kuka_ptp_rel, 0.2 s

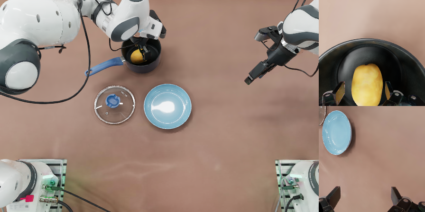R joints 1 -9 17 -146 37 122 -41, 343 -299 183, -29 41 -87, 50 -71 -50, 86. L joints -21 40 -18 -96 17 134 15, 539 121 49, 0 1 -100, -88 -47 -1, 72. Camera -47 34 1049, 32 1 -95, 0 -100 -1

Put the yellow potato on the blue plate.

R: GRIP(85.8)
L: PTP_REL {A1 0.29, A2 -1.76, A3 -0.48, A4 0.16, A5 -0.53, A6 -1.88, A7 0.14}
L: GRIP(72.5)
